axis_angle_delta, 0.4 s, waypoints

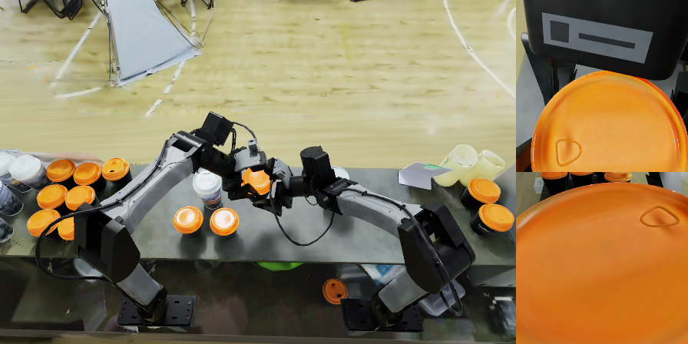R 293 24 173, 13 92 -38, 99 -15 -2, 97. L 295 41 216, 7 -67 -74, -99 -10 0, 88. Camera -134 10 890, 56 3 -83, 2 -100 -2

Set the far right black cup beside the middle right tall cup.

right position: 0.0 0.0 0.0; rotation: 0.65 0.49 -0.58 0.5; gripper: 7.4
left position: 0.0 0.0 0.0; rotation: -0.12 0.36 0.92 0.7; gripper: 8.7
